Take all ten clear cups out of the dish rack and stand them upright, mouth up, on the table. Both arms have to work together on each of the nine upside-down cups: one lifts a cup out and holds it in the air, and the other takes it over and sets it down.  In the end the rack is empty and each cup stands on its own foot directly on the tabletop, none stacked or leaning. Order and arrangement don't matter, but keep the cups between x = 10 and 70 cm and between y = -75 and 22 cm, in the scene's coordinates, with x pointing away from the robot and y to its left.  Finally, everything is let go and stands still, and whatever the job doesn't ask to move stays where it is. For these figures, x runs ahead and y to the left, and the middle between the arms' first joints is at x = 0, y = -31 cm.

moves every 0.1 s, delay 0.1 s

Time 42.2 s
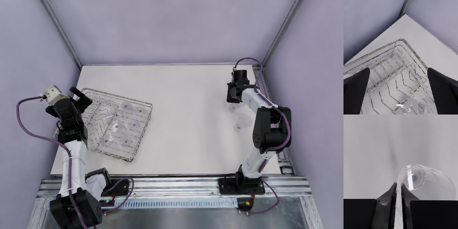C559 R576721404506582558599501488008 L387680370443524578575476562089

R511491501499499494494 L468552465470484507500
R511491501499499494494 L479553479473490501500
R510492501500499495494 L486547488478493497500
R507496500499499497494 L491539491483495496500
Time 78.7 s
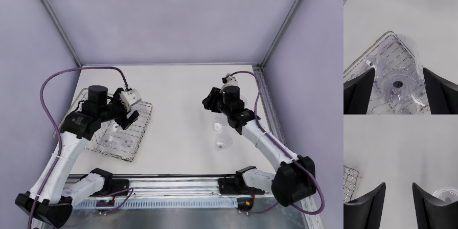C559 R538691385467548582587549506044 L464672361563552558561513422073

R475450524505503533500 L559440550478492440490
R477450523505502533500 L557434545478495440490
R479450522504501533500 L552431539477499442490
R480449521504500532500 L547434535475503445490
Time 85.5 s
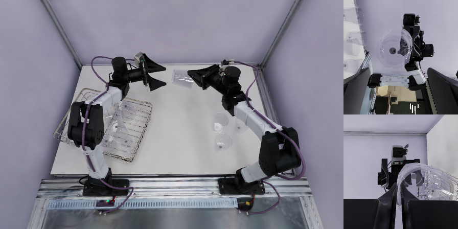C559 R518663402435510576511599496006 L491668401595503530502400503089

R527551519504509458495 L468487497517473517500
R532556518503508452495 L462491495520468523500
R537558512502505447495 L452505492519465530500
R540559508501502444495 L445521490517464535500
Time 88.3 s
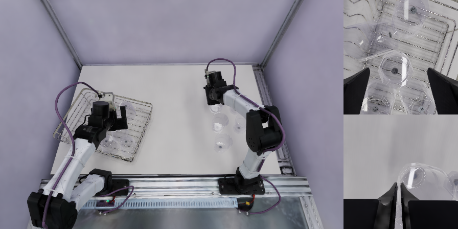C559 R549720401494582558598495517006 L434702363500567574600496504089

R499496501 L498501500
R499496501
R499497501
hold
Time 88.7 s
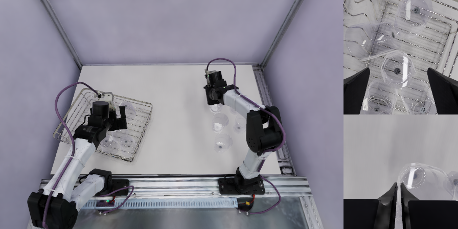C559 R549719401494581558598495517006 L433703363499567574600497505089

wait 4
R499502501 L501503501498501499500
R499503500 L501506501497501500500
R500509500498500500495 L501518501492501501500
R500514499496500499495 L502528501487501501500
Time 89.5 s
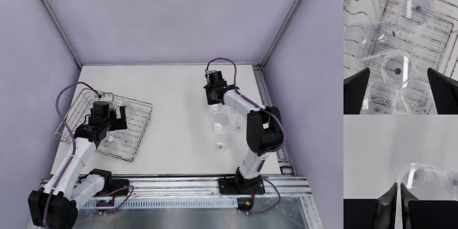C559 R549719402494581559598495517006 L433705363498570572600497505089

R500518498495500499495 L502537500484501502500
R500521498494500499495 L502540499482501502500
R500521498494500499495 L502529498487501501500
R500519498495500499495 L502517499492501500500
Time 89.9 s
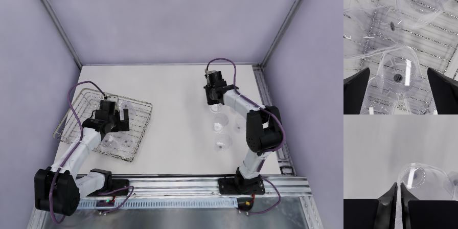C559 R549720402494581558598495517006 L433716362496581559600502505089

R499515498496500499495 L503505500
R499513498497500499495 L503500501
R500512499497500499495 L503498501
R500512499497500499495 L503498501
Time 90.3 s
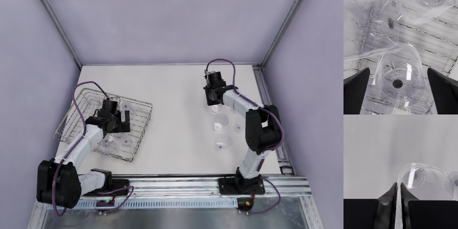C559 R549721401494582557598495517006 L432719362495584555600503505089

R501512499497500499495 L502498501
R500508499 L502498501
R500504499 L503498501
R500504499 L502498501
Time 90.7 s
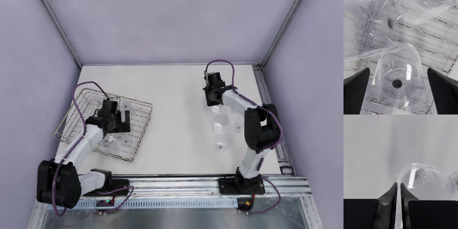C559 R549723401495583556598495517006 L433719362496584555600502505089

R500504499 L501498501
R501504499 L501498501
R500504499 L500498501
R501504499 L500498501
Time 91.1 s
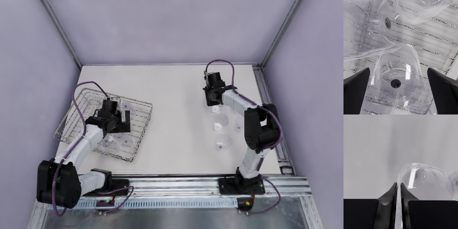C559 R549723401495583556598495517006 L433719362497584554600501504089

R500504499 L500498501
R501504499 L499498501
R500504498 L499498501
R500504498 L500498501
R500504498 L500498501
R500504498 L500498502
R500503498499500500525 L500498502501500500460
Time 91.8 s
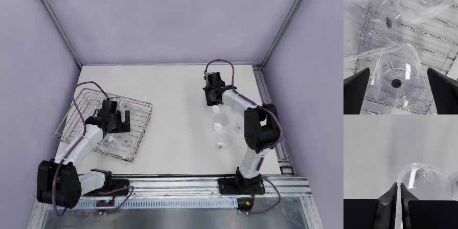C559 R549723402495583556598495517006 L433720362496584554600501505089

R500502498499500500525 L500498502501500500460
R500492499502500501522 L500498501501500500460
R500474500506500502500 L500498501501500500460
R500448501513500505500 L503495502502501500460
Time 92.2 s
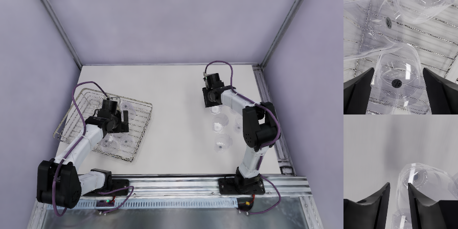C559 R549726402495584554598494517030 L433719362496584554600501505075

R500425501519500506500 L506492502503502500460
R500411499522500507500 L515476501510506498490
R499411496523500508500 L524460500517509496490
R498435495517501509500 L524436496528510494490
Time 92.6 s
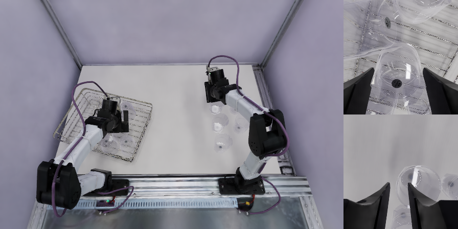C559 R549707403491573568599497517030 L435716362499581558600500502075

R495456496512502510500 L518420493535508491490
R487470499508504517500 L506415486538504490490
R478475501507506524500 L498415481538501489490
R471470502508507532514 L500425478535501488490
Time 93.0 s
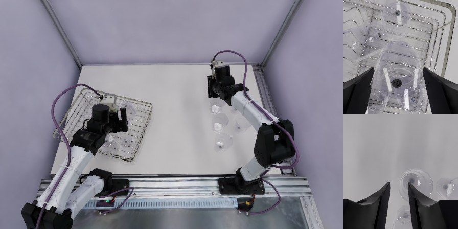C559 R547699404487566574599505514030 L439690358510551585599491494075

R466465503508508537514 L502433478531502486490
R465459503508508540511 L519437489526506476490
R463453502509507542500 L534434500522510466490
R464449500508506543500 L556425515516518454490
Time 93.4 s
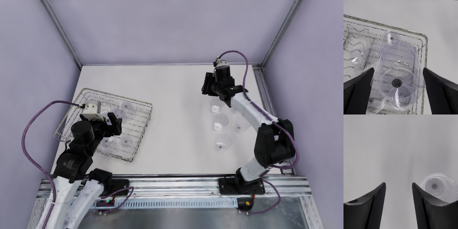C559 R539696406475558577594534505044 L440673352518525595597478488075

R464446498507505543500 L571414524513525445490
R464443496506503543500 L581413536505531442490
R465442493505501543500 L585418541499535441490
R467442489504499543500 L582428541492539444490
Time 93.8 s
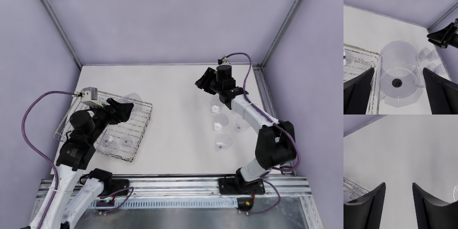C559 R530688407462545581577564499044 L460657363545510589572437471075

R469440487503498543500 L577434537489540446490
R471438485502496542500 L567446532486540451490
R473437482501495541500 L559458528483540456490
R475436479500493540500 L548482531482534465490
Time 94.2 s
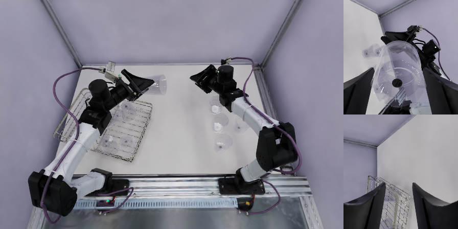C559 R523678407450531581549587497044 L481652381573503569527407476075

R477437476500492539500 L539504538481528473490
R480441475500491535500 L528527540482519483490
R484445474500491531500 L520539541484512490490
R488453477501492524500 L512527527491507494490
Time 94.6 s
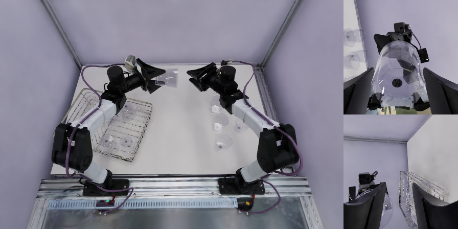C559 R517669404439518578521598494044 L492665396585505553505400500075

R492459479502493518500 L507510517497504496490
R495466481503494512500 L503492504503503496490
R497472483504495508500 L501481500506502496490
R498475484504496506500 L501482498506502496490
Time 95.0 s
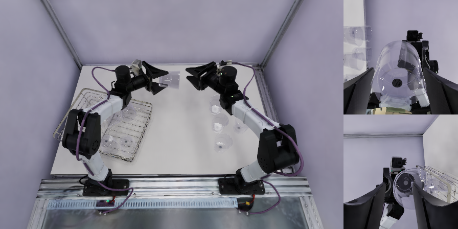C559 R516664403435512575509599492044 L493671401586507550505400507075

R499477485505497504500 L501485498505502497490
R500478485505497504500 L500486498505502497490
R500478485505497503500 L500487498505501497490
R500479487505498503500 L500488499505501497490
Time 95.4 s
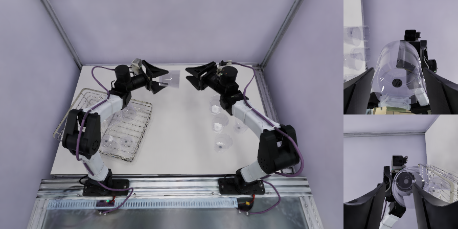C559 R516662401434510575507600493044 L494670400587506550503400505075

R499484492504498502500 L500491499503501498490
R499494496 L500495499
R499504500
R499507502
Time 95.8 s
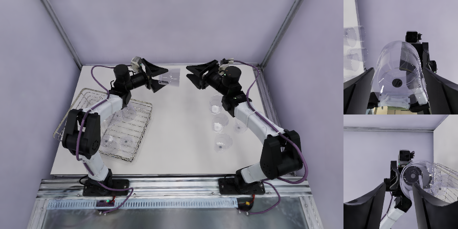C559 R515657398433504574505600498044 L494667400587502549501400502075

R500506502
R500506502
R500505502
R500505502
R500505502
R500505502
R500504502
R500502501
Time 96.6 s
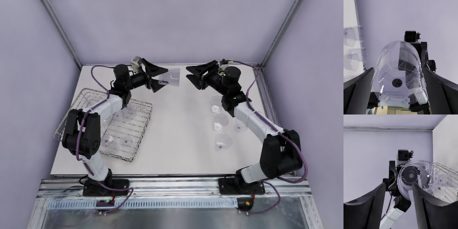C559 R515658399433505574505600497044 L494667400587502549501400502075

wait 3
R499501499 L502501499
R497501498 L504501497
R490501494499498500500 L513501491500503500490
R484502491499496500500 L521500485500506500490
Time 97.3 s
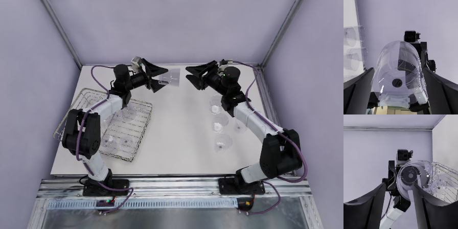C559 R514658398432506573505600497044 L494667400587502549501400503075

R483502490499496500500 L525500482500507500490
R485503492499496500500 L527500480500507500490
R492503496 L521500485500505500490
R497503499 L513500491
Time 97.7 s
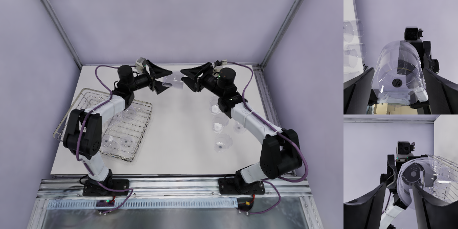C559 R509659395428506569505600497044 L500667396590502544502400502075

R499502500499500500460 L506501495
R500501500499500500460 L504501497
R500501500499500500469 L505500496
R500499500499500500490 L504501497
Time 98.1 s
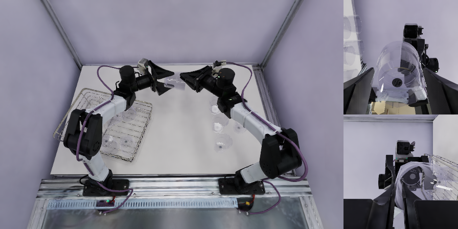C559 R509659395428506569506600497011 L500667395590503543501400506075

R500499500499500500491 L504500497503501501490
R500499500499500500491 L504500497504501501490
L504500498504500501490
L503500498504500501490
L503500498503501501490
L503500497503501501490
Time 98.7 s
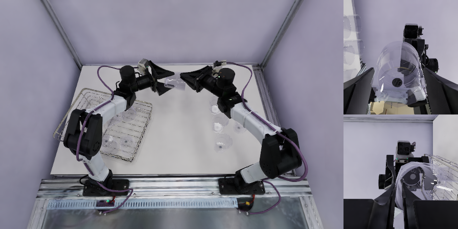C559 R509659395428506569506600497010 L501667395590503543501400506075

L502500497503501501516
R500499500 L501500498503501501516
R507499505500502500491 L493500504503499501515
R514496510502504501495 L479500514498495499500
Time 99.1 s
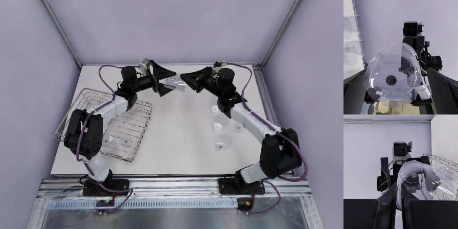C559 R509661395429510569506600493007 L503668394591502541504400498090

R524493516504507500494 L463499525495490498500
R533494520504509500494 L453499532493487497500
R525500512506508494494 L452501532494487499500
R512505500508505490494 L458502526495488500500
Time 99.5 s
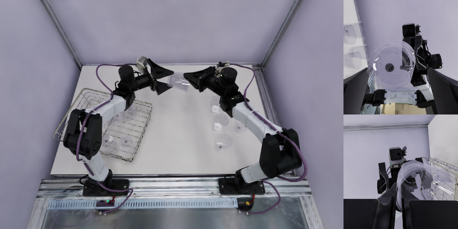C559 R516662399433512574506599490007 L496667399588502548505400494090

R491517477511499479494 L467507519500489507500
R480526460514495472494 L470511517504489513500
R479535445517490464494 L464517516509487523500
R483540441519488459494 L456520517513485530500
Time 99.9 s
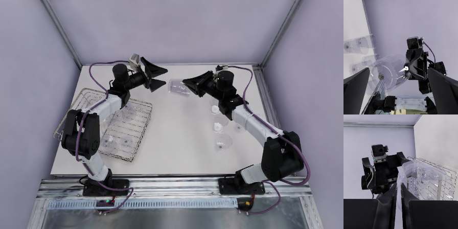C559 R509671388432523569527596495007 L491670402584506554517403484090

R495546442521487456494 L449523515515486536500
R501551443522485454494 L446526512515487540500
R511554443523482452494 L442530506513490543500
R518553445524480452494 L440535501511492545500
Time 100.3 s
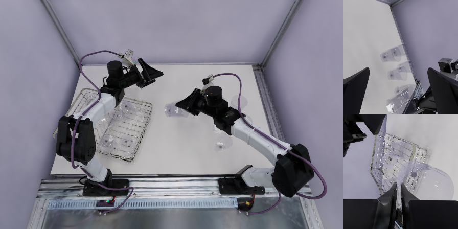C559 R504683370431539562558581513007 L482673405575518563548419465090

R527552448526477451494 L436535494508496546500
R533551450527475451494 L434534488507498547500
R538552458525473452494 L432531481505502548500
R540554464523472452494 L432529475504504548500
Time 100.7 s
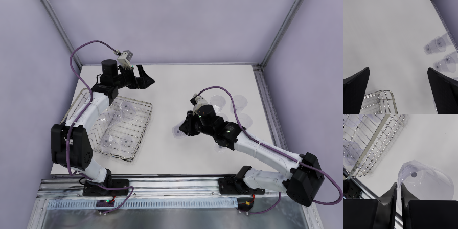C559 R509700347438559552578539549007 L466681404560539570580463452090

R537553477517477457494 L432525468501508548500
R533552486512481462494 L432523463499510548500
R524540496507488472494 L432520458496514548500
R517531503505493480494 L433519453494516548500
